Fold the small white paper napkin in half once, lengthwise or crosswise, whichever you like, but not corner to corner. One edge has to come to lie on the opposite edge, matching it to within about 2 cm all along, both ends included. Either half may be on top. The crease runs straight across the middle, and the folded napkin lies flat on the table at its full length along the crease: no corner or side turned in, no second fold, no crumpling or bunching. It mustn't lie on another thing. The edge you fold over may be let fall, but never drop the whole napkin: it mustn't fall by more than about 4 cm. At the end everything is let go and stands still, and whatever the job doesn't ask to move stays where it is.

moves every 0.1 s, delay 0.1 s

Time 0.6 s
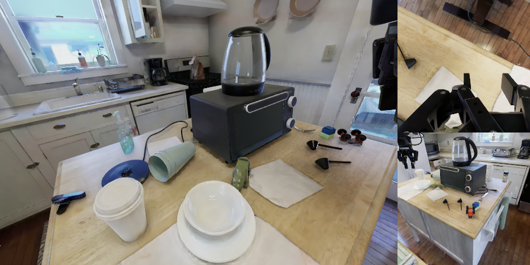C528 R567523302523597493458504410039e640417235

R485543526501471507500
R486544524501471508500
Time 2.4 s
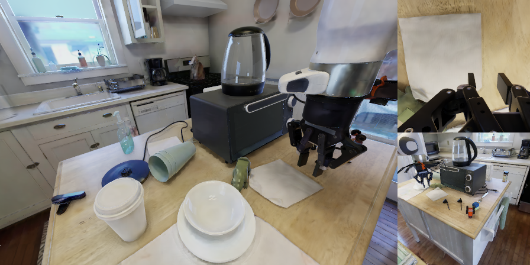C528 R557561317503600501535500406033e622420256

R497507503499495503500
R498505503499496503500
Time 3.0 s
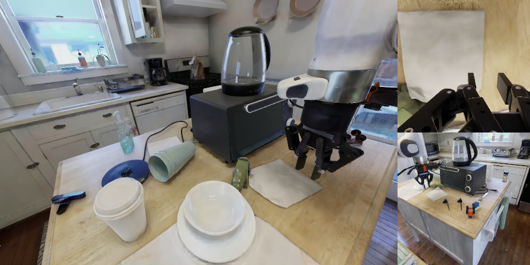C528 R557563317502600500539499408033e620420258

R499500502
hold
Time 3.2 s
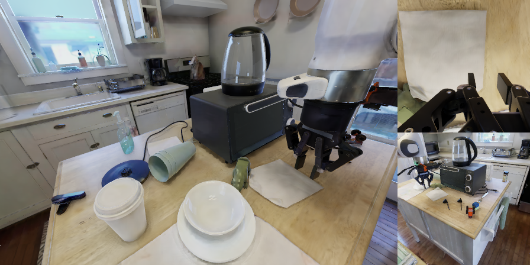C528 R556563318501600500539500408033e620420258

hold
hold
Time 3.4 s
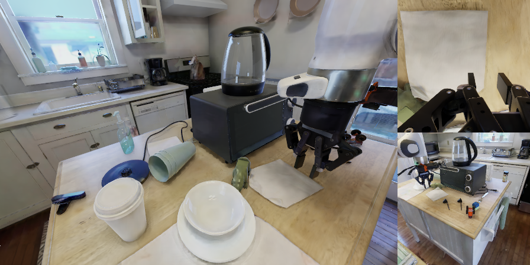C528 R556563318501600500539500408033e620420258

hold
hold
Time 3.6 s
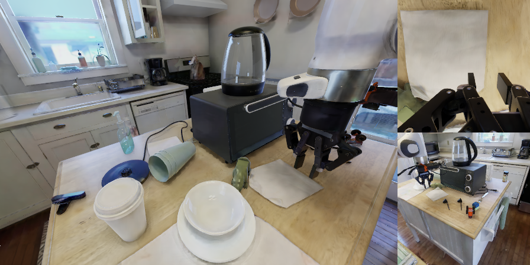C528 R556563318501600500539500408033e620420258

hold
hold
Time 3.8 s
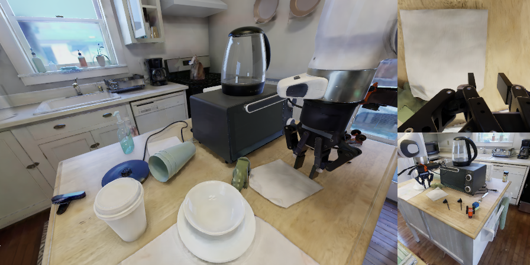C528 R556563318501600500539500408033e620420258

hold
R502512499
R503524497
R505534496
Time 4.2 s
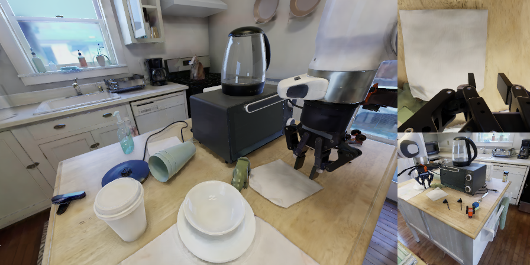C528 R556564318500600501539500408033e620420258

R505537496
R504533497
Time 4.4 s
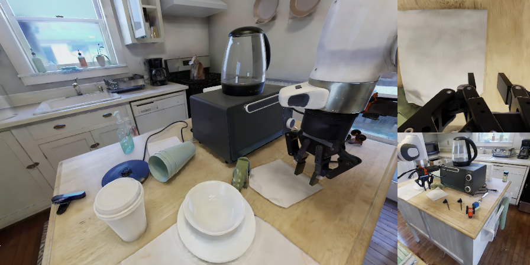C528 R557569317500600501539501408033e618421260

R502527499
R500521501
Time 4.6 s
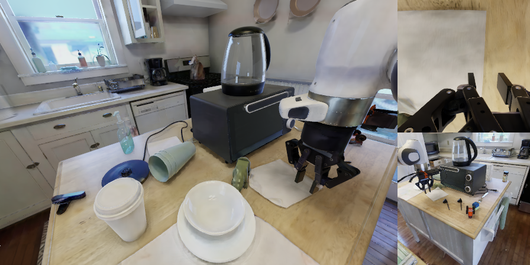C528 R558574316500600500539500408033e615423263

R499517502
R499513502
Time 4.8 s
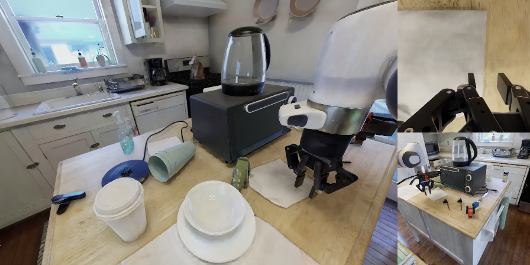C528 R558577316500600500539500408033e613424265

R499509502
R498508502
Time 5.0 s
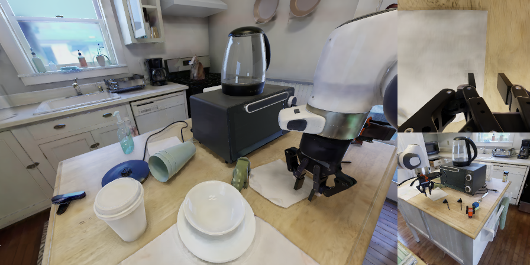C528 R559579316500600500539500408033e612425266

R498508503
R498509503
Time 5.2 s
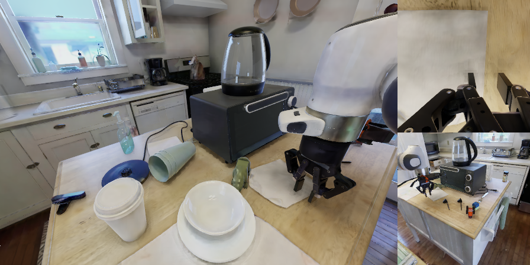C528 R559580316500600500539500408033e611425267

R498510503
R498508503
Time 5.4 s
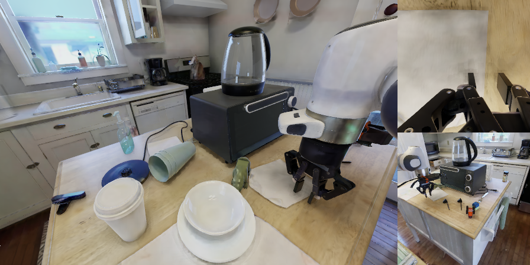C528 R559581316500600500539500408033e610426267

R497505503
R497502503
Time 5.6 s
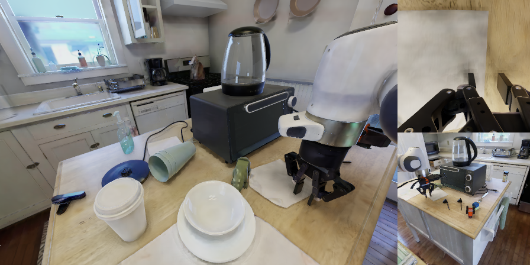C528 R559583316500600500539500408033e610426268

R497501504
R496500504
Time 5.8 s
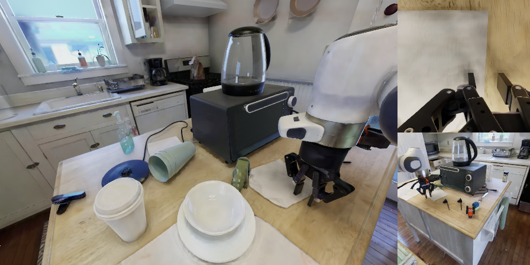C528 R559583316500600500539500408033e609427268

R497500504
R497500504
R498501502
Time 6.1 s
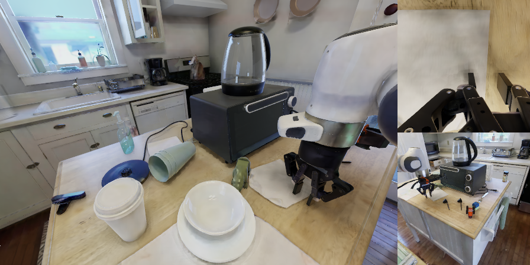C528 R558583316500600500539500408033e609427268

hold
hold
